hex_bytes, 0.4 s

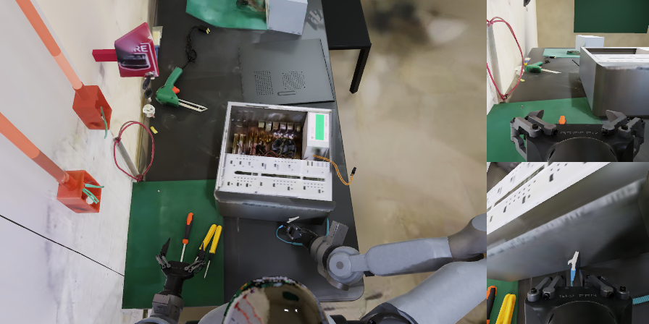R 128 1182 350, -42 70 58, 82 57 -10, 22. L -185 1120 284, 15 27 95, 99 -1 -15, 102. Camera 1236, -1 90 44, 100 1 0

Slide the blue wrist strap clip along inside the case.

8058038027F880C80BFFF800800800800800800000
